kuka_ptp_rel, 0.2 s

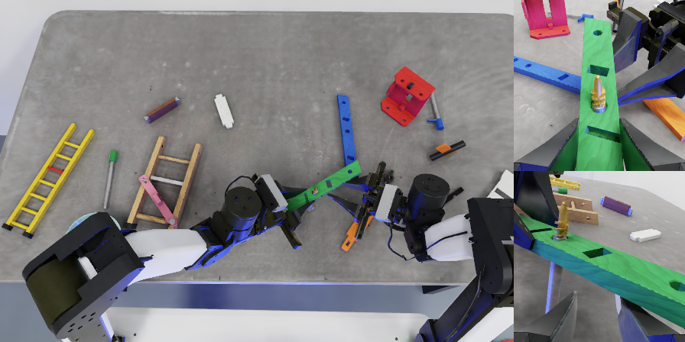R joints 1 106 24 61 -63 -33, 318 -142 76, 39 90 -19, 92 -35 20, 26. L joints -50 105 42 44 9 6, 290 -77 98, 48 -81 -35, -86 -50 -2, 26. Camera 13 15 839, 41 1 -91, 2 -100 0

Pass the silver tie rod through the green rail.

R: PTP_REL {A1 0.06, A2 -0.51, A3 -0.08, A4 -0.81, A5 0.49, A6 0.12}
R: GRIP(25.9)
L: PTP_REL {A1 0.13, A2 2.14, A3 -0.22, A4 5.05, A5 0.54, A6 -0.14}
L: GRIP(0.0)
